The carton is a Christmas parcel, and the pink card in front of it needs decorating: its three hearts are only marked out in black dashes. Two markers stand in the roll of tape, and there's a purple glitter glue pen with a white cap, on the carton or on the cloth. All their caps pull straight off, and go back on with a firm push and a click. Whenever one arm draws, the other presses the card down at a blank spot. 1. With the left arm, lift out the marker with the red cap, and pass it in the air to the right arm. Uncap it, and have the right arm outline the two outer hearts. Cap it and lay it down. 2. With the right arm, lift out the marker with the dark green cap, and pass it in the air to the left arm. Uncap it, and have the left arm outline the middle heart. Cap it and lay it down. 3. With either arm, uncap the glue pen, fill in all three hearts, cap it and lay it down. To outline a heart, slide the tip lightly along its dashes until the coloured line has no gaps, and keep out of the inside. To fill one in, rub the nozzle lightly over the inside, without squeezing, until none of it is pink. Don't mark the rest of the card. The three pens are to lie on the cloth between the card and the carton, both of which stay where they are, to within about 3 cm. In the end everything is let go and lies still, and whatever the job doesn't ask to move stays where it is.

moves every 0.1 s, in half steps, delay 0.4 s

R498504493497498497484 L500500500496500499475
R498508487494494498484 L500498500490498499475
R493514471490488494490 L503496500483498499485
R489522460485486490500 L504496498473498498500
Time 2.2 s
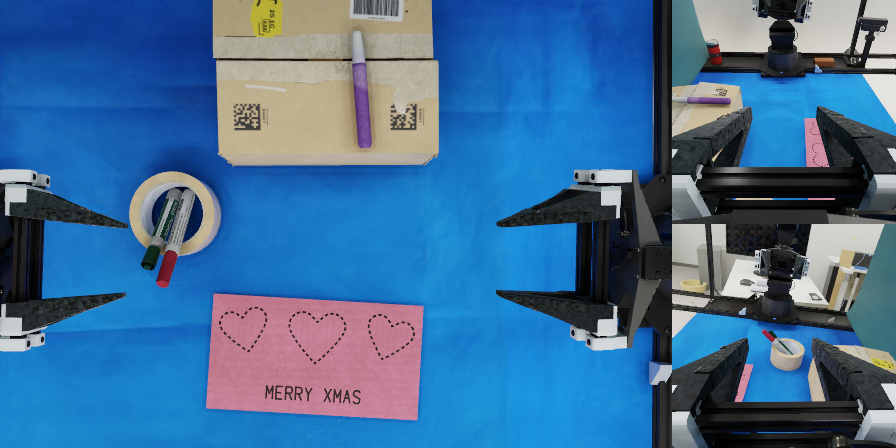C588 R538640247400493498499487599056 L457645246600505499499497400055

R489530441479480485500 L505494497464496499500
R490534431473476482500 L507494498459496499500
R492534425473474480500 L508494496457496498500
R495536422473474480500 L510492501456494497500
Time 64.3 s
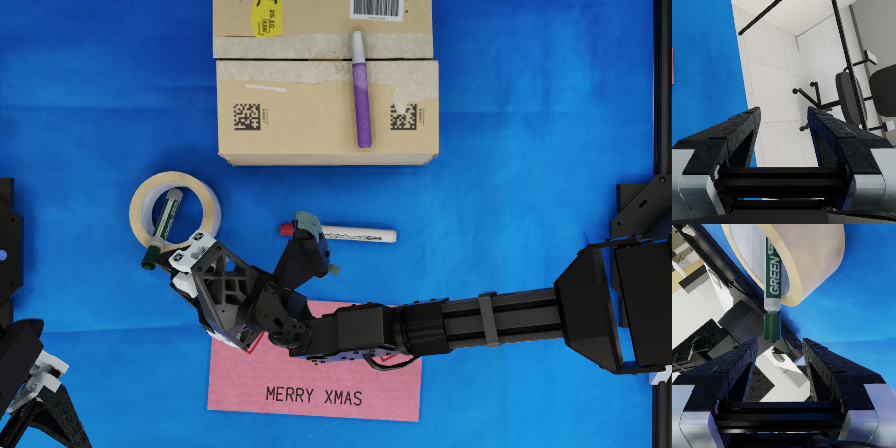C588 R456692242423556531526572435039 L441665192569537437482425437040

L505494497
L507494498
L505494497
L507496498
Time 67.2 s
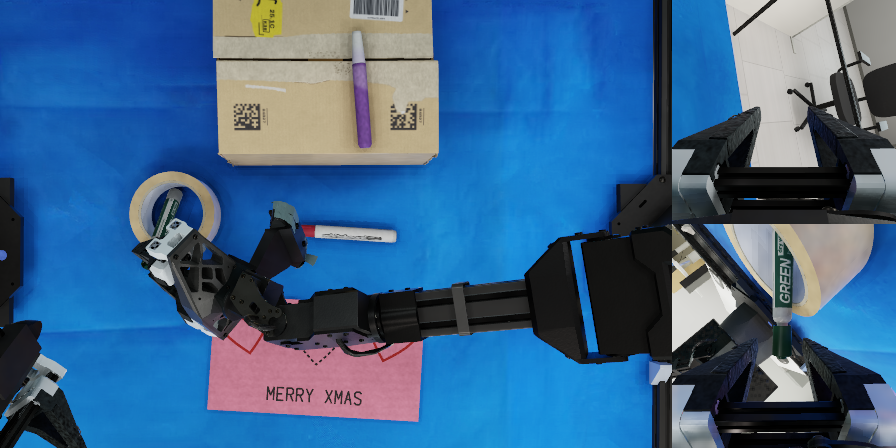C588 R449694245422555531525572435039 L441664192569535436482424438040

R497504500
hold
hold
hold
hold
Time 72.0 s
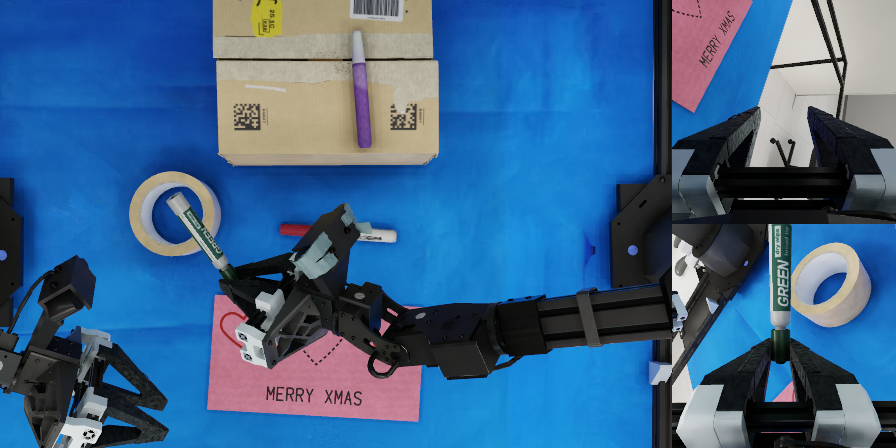C588 R474684241413542526548561563013 L462669207584541464526412460040

R553520477535468490490 L540522568484460510500
R556518477535468490490 L538522563485464508500
R556522477534468487490 L538522558486468507500
R559524476533466489490 L541524542490476505500
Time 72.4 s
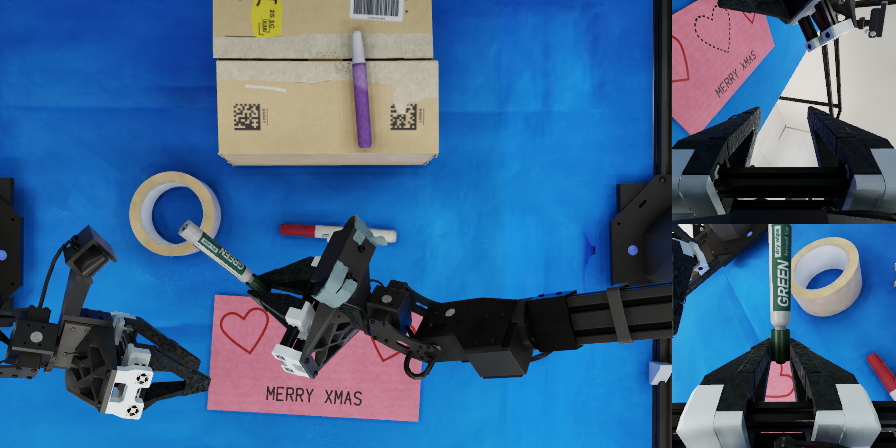C588 R482686238412543519538542582013 L471672218587546481542412478040

R562526479533466489490 L542524530493482502500
R559526479530468489490 L544520513497492500500
R555524481525474489490 L540516505
R547522485519478493490 L534512500
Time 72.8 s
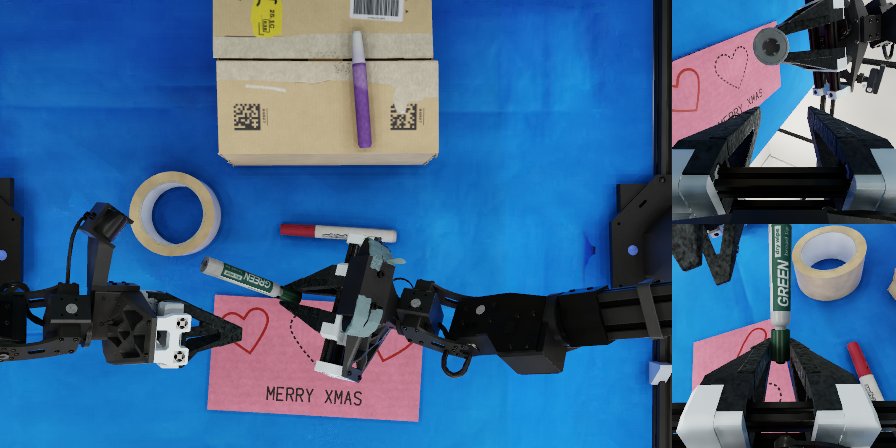C588 R490689235412545511523522595013 L478677228587550495550413496040

R533516489512486495490 L523506501
R519512493505494497490 L518504500
R511510496 L517502501
R510508495 L517502501
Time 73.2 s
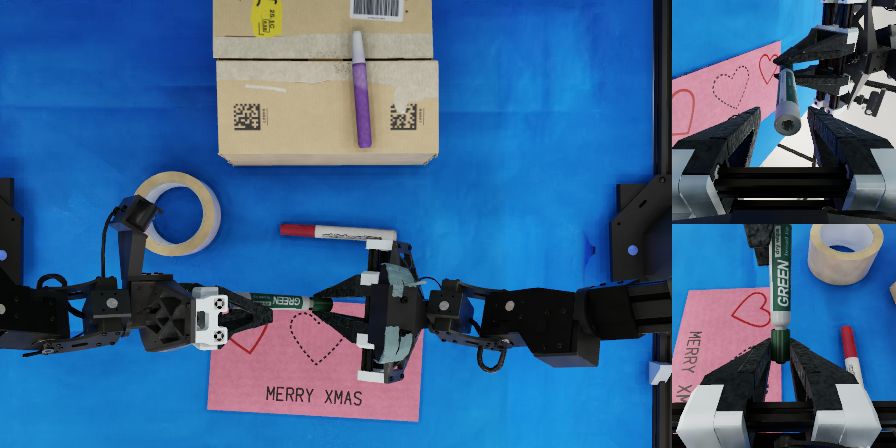C588 R499692233413549503506504600013 L485682231586551499551414501040

R510508498 L516500503
R510508498 L516500500
R506504500 L516500500
L513500500
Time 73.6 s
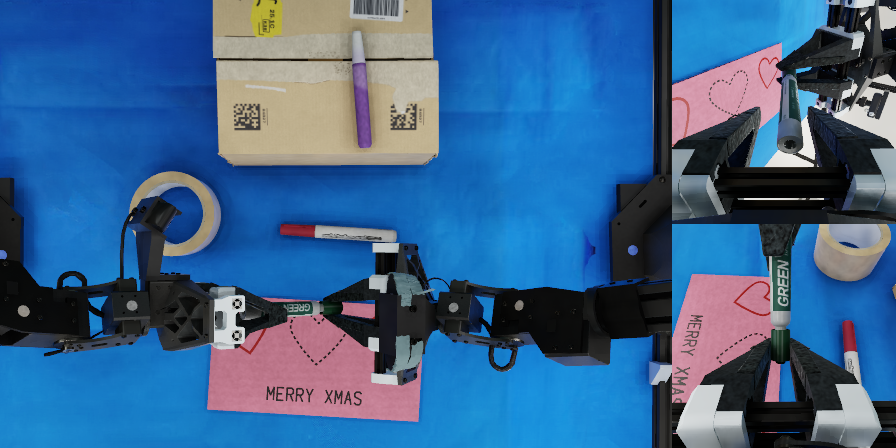C588 R501693232413550501501500600013 L488684231586551499551414501040

L509496502
L503492503
L502490501
L502490501
